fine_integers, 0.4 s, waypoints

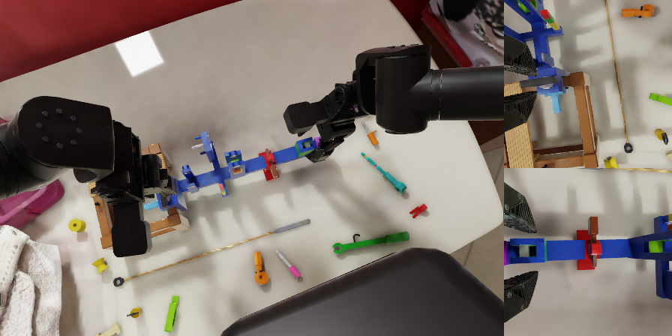R 379 -178 100, 2 29 -96, 100 -3 1, 48. L 353 161 216, 0 0 -100, 19 98 0, 20. Camera 168 29 942, 23 -8 -97, -33 -94 0
37892,-17754,9995,-21034,-20380,-3247,4808,35346,16074,21605,-3005,-31238,5,2046

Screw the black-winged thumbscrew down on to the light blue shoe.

37911,-17709,9531,-21052,-20387,-3242,584,35341,16066,21594,-2999,-31246,10,1967
